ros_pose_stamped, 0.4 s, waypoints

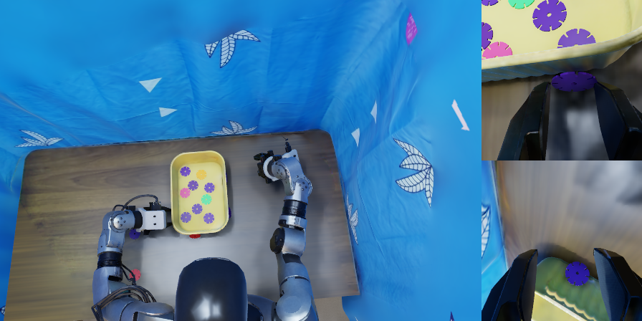R 405 -91 70, 37 40 -84, -86 -20 -47, 38. L 270 170 23, 16 -70 -70, -97 1 -23, 30. Camera 75 -44 1091, 32 0 -95, -4 -100 -1
right_pose: {position: {x: 0.4048, y: -0.0914, z: 0.0701}, orientation: {x: -0.774, y: 0.566, z: -0.031, w: 0.282}}
right_gripper: {position: 0.0381}
left_pose: {position: {x: 0.2699, y: 0.1702, z: 0.0234}, orientation: {x: 0.616, y: -0.685, z: 0.339, w: 0.190}}
left_gripper: {position: 0.0303}

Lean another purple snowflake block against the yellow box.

right_pose: {position: {x: 0.4049, y: -0.0913, z: 0.0703}, orientation: {x: -0.774, y: 0.566, z: -0.031, w: 0.282}}
left_gripper: {position: 0.0435}
